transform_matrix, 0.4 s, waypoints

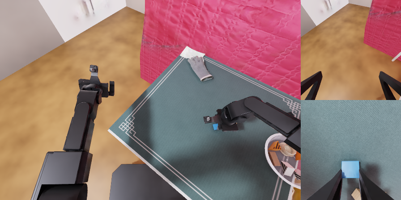R 434 -318 26, -1 -1 -100, 100 1 -1, 27. L 612 260 149, 84 8 -54, 1 -99 -14, 99. Base. Camera 218 26 667, 50 -1 -87, -1 -100 1
right matrix: -0.012 1.000 -0.010 0.434 1.000 0.012 -0.006 -0.318 -0.006 -0.010 -1.000 0.026; gripper: 0.027
left matrix: 0.549 0.005 0.836 0.612 -0.113 -0.990 0.080 0.260 0.828 -0.138 -0.543 0.149; gripper: 0.099
base: 0.000 0.000 0.000

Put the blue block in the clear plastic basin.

right matrix: 0.319 0.948 0.000 0.410 0.948 -0.319 0.011 -0.360 0.011 -0.004 -1.000 0.075; gripper: 0.017
left matrix: 0.547 0.005 0.837 0.613 -0.113 -0.990 0.080 0.260 0.829 -0.139 -0.541 0.149
base: 0.000 0.000 0.001
